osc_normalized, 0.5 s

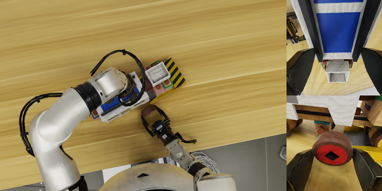R 231 -52 35, 89 40 -23, 44 -89 14, 53. L 298 -5 176, 10 -24 -97, 95 31 2, 64. Camera 126 -11 894, 19 -4 -98, -18 -98 0

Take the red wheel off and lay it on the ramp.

[0.007, -0.037, 0.006, 0.000, 0.000, 0.000, 0.69, 0.006, 0.000, 0.000, 0.000, 0.000, 0.000, 0.43]
